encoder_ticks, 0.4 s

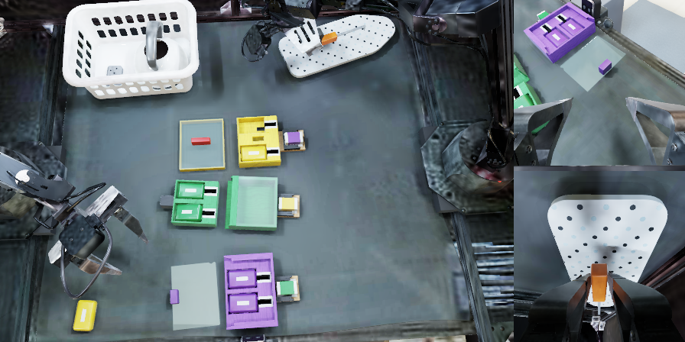R joints -35 32 -9 -20 85 -47, 300 -167 66, 12 -44 -89, 95 30 -2, 16. L joints -23 -22 68 -93 11 110, -152 212 88, -46 -55 -70, -72 69 -7, 61. Camera -279 -7 831, 34 -2 -94, -6 -100 0
1646,2408,1949,1820,3010,1512,16,1788,1794,2827,985,2168,3302,61

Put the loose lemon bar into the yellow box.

1642,2406,1940,1818,3013,1505,0,1711,1841,2787,1275,2341,3208,62
